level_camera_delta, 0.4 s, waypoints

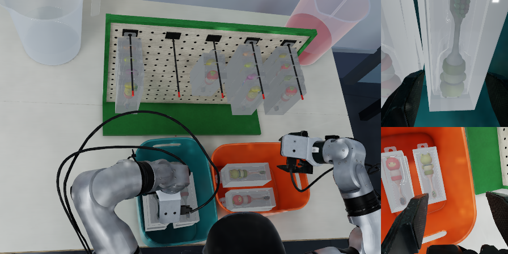R 406 771 307, -38 89 26, 6 -26 96, 60. L 124 888 230, -8 99 8, -99 -7 -14, 60. Camera 978, 21 89 41, 97 -23 0

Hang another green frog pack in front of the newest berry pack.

R500500500500500500499 L499508501501500500448
